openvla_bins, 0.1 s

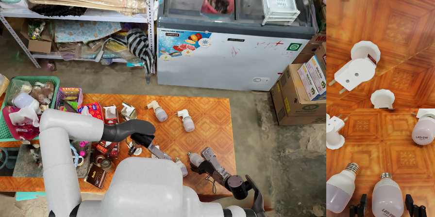R 163 246 1214, -49 -24 84, 77 -57 29, 65. L -134 184 1232, -21 31 93, -51 77 -38, 54. Camera 1240, 0 -43 -90

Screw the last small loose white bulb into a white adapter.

128 128 130 128 128 128 240 128 128 130 128 128 128 193
